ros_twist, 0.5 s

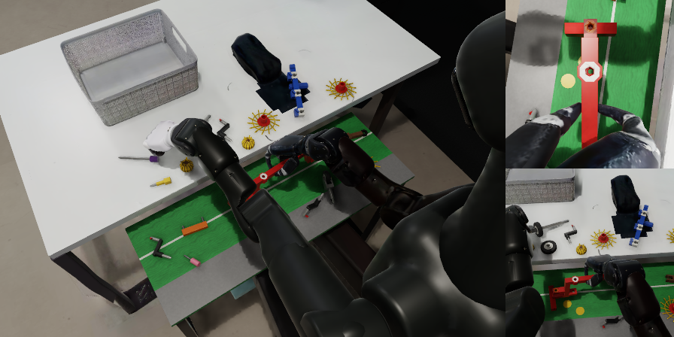R 456 31 -1, -8 37 -93, 98 21 0, 16, tips 1 91 166, -1 129 182, -14 93 121, -32 100 124, -51 106 119. L 632 236 55, 17 -25 -95, 84 54 1, 25, tips -4 99 163, -4 148 168, 12 111 112, 28 109 113, 48 110 110. Camera -14 345 882, 48 -26 -84, -47 -88 0

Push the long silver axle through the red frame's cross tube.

right_twist: {linear: {x: -0.001, y: 0.001, z: -0.002}, angular: {x: 0.00, y: 0.01, z: 0.01}}
right_gripper: {position: 0.000}
right_thumb: {thumb_x: 0.000, thumb_y: 0.000, thumb_z: 0.000}
right_index: {index_x: 0.000, index_y: 0.000, index_z: 0.000}
right_middle: {middle_x: 0.000, middle_y: 0.000, middle_z: 0.000}
right_ring: {ring_x: 0.000, ring_y: 0.000, ring_z: 0.000}
right_little: {little_x: 0.000, little_y: 0.000, little_z: 0.000}
left_twist: {linear: {x: 0.002, y: -0.004, z: 0.001}, angular: {x: -0.01, y: -0.01, z: 0.00}}
left_gripper: {position: 0.031}
left_thumb: {thumb_x: 0.000, thumb_y: 0.000, thumb_z: 0.000}
left_index: {index_x: 0.000, index_y: 0.000, index_z: 0.000}
left_middle: {middle_x: 0.000, middle_y: 0.000, middle_z: 0.000}
left_ring: {ring_x: 0.000, ring_y: 0.000, ring_z: 0.000}
left_little: {little_x: 0.000, little_y: 0.000, little_z: 0.000}
